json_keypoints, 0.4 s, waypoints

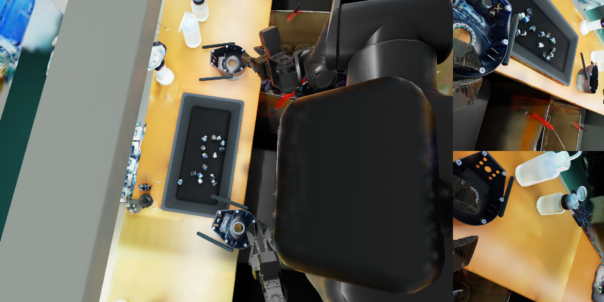R 174 -508 108, 44 -62 -64, -82 -58 0, 34. L 84 70 107, 22 -73 -64, -95 -31 2, 8. Camera 183 26 1014, 3 -19 -98, -99 -14 0
{"right": {"points": [121.5, -432.9, 185.7, 196.4, -492.3, 108.4, 152.3, -523.3, 108.3]}, "left": {"points": [57.1, 157.9, 184.1, 70.5, 65.5, 107.5, 96.9, 74.0, 106.9]}}

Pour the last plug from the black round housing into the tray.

{"right": {"points": [121.0, -433.1, 185.5, 196.8, -491.8, 108.3, 152.0, -524.0, 108.4]}, "left": {"points": [23.2, 100.2, 169.1, 39.7, 7.5, 94.1, 58.8, 13.6, 93.4]}}
